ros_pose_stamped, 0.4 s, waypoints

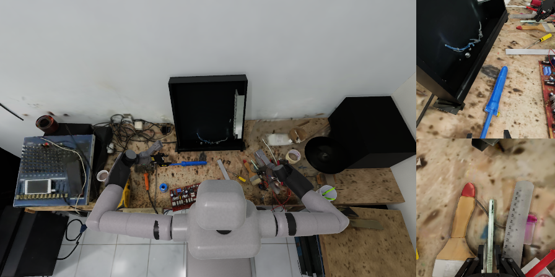R 391 -275 24, 41 23 -88, 49 -87 0, 16. L 432 301 130, 28 -64 -72, -91 -41 0, 49. Camera -112 46 1345, 49 0 -87, -2 -100 -2
right_pose: {position: {x: 0.3906, y: -0.2746, z: 0.0236}, orientation: {x: -0.939, y: -0.247, z: -0.233, w: 0.060}}
right_gripper: {position: 0.0158}
left_pose: {position: {x: 0.4320, y: 0.3011, z: 0.1300}, orientation: {x: 0.778, y: -0.505, z: 0.315, w: 0.204}}
left_gripper: {position: 0.0492}

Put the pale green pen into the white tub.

right_pose: {position: {x: 0.4091, y: -0.2635, z: 0.0162}, orientation: {x: -0.938, y: -0.248, z: -0.234, w: 0.061}}
right_gripper: {position: 0.0160}
left_pose: {position: {x: 0.4321, y: 0.3011, z: 0.1301}, orientation: {x: 0.777, y: -0.505, z: 0.315, w: 0.204}}
left_gripper: {position: 0.0499}
